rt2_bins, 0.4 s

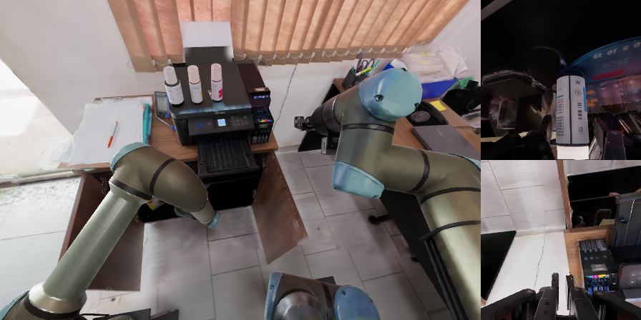R 467 -291 565, 57 -6 -82, 11 99 0, 10. L 706 20 77, 81 -35 -47, 40 91 1, 51. Camera 89 -4 988, 54 -14 -83, -14 -99 7

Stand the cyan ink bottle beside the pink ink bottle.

0 128 128 128 128 128 128 227 138 124 125 128 128 128 106
